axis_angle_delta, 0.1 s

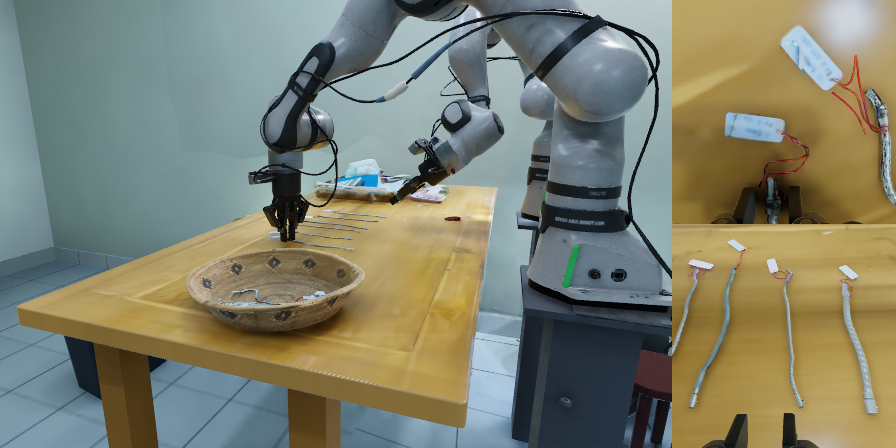R 422 -82 81, 77 -3 -64, -5 -100 0, 25. L 643 180 13, 0 1 -100, -42 -91 0, 25. Camera 126 1136 315, 36 -90 -24, -93 -37 0

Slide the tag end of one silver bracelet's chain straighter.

right rotation: -0.99 0.07 -0.09 0.1; gripper: 2.5
left position: 0.0 -0.1 -0.6; rotation: -0.60 0.67 0.44 0.3; gripper: 2.4
